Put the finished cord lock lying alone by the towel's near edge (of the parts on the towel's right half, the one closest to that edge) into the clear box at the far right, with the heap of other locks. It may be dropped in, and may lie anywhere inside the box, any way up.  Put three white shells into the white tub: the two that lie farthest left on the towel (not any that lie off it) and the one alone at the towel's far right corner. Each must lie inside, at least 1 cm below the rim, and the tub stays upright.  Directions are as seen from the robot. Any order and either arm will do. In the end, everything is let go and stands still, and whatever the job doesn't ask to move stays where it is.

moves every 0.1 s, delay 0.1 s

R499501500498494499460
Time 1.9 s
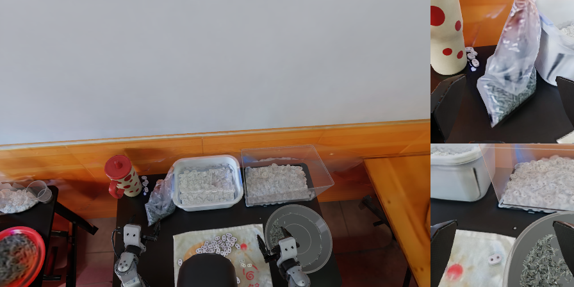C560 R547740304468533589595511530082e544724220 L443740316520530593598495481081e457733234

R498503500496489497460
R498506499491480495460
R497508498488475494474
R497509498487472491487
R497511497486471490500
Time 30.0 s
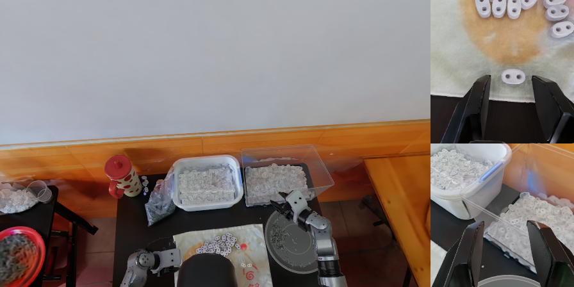C560 R551725329443545568577501564036e576705251 L470767282561579507513498401037e433722234

hold
hold
hold
L502500500500500500462
L503500500500500500462
L502500500500500500478
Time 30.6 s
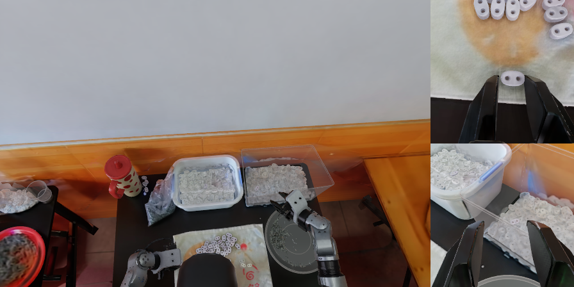C560 R551725329443545568577501564036e576705251 L471767282562578507513498401021e433722234

L501500501500499500480
L501489504500497498480
L502478507501495495480
L505460520503489489490
L508449531504483483490
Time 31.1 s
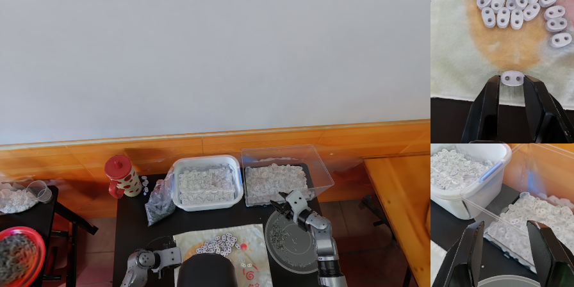C560 R551725329443545568577501564036e576705251 L471763284563577510517499401020e434722235

L511444544506478481490
L511445549507476480490
L511450554507475483490
L511456557506475485490
L511465560505476489490
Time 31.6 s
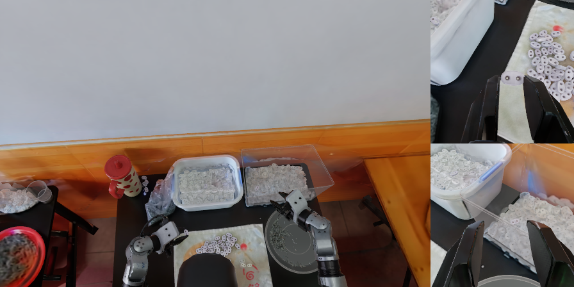C560 R551725329443545568577501564036e576705251 L478739305574554541548501412020e440727245

L512472562503477492490
L512486566499478497490
L512495568496478502490
L512514567488478508490
L512527565483478512490
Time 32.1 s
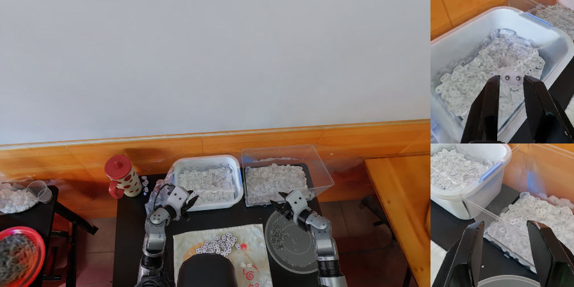C560 R551725329443545568577501564036e576705251 L486728335560545566574499433020e454725268

L508548549476482516490
L505562535473485517490
L500558517477491514490
L499548506482495510490
L498526501491498506490
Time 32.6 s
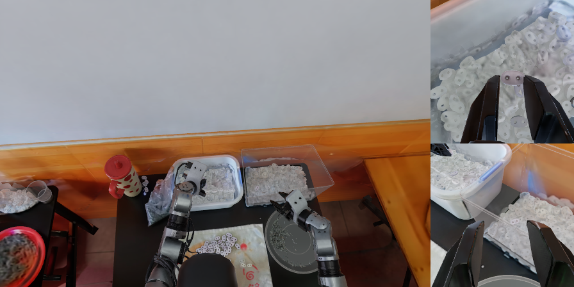C560 R551725329443545568577501564036e576705251 L489747353532575557588498453020e469710284

L502509501497500502490
L503498502
L503493504
L503493504
L503491504
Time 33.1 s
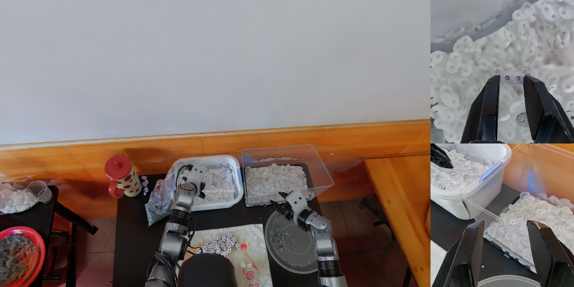C560 R551725329443545568577501564036e576705251 L488754352528580553589498455020e470707286

L503492504
L503491505503501501490
L503491505
L503491504
L503491504
